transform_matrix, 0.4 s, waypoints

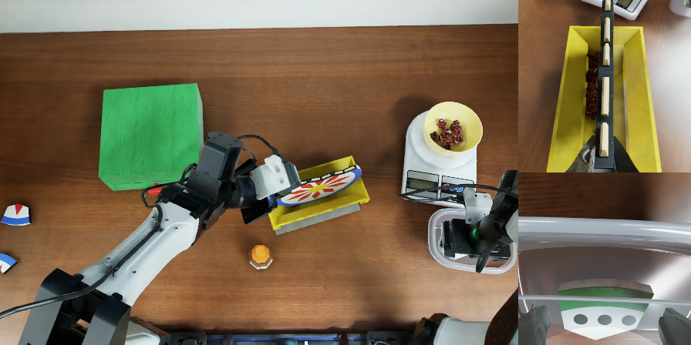R 194 -357 24, -1 1 -100, -10 -99 -1, 65. L 285 1 129, 23 -76 -61, -96 -28 0, 9. Camera 28 40 906, 35 1 -94, -1 -100 -1
right matrix: 0.995 -0.102 -0.011 0.194 -0.102 -0.995 0.006 -0.357 -0.012 -0.005 -1.000 0.024; gripper: 0.065
left matrix: 0.172 -0.959 0.225 0.285 -0.590 -0.283 -0.756 0.001 0.789 -0.003 -0.615 0.129; gripper: 0.009

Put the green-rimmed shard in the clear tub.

right matrix: 0.995 -0.103 -0.007 0.195 -0.103 -0.995 0.004 -0.359 -0.007 -0.003 -1.000 0.038
left matrix: 0.242 -0.955 0.170 0.296 -0.569 -0.281 -0.772 0.004 0.786 0.090 -0.612 0.124; gripper: 0.000
